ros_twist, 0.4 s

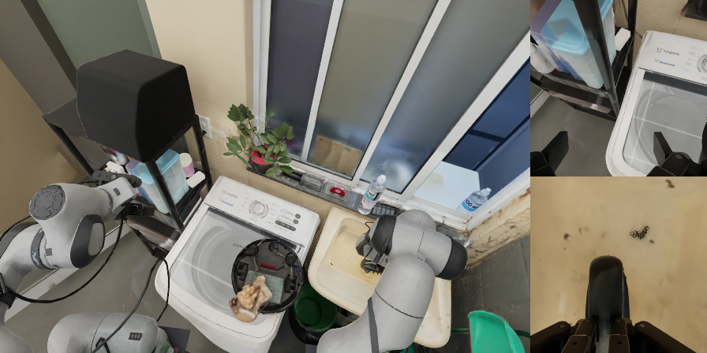R 457 -606 77, -4 -10 -99, -98 21 2, 12. L 350 377 587, 50 0 -87, -4 -100 -2, 88. Camera -51 -57 1315, 63 4 -78, 10 -99 3

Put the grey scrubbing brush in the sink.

right_twist: {linear: {x: -0.002, y: -0.002, z: -0.029}, angular: {x: 0.01, y: 0.01, z: -0.01}}
right_gripper: {position: 0.000}
left_twist: {linear: {x: 0.000, y: 0.000, z: 0.000}, angular: {x: 0.00, y: 0.00, z: 0.00}}
left_gripper: {position: 0.088}
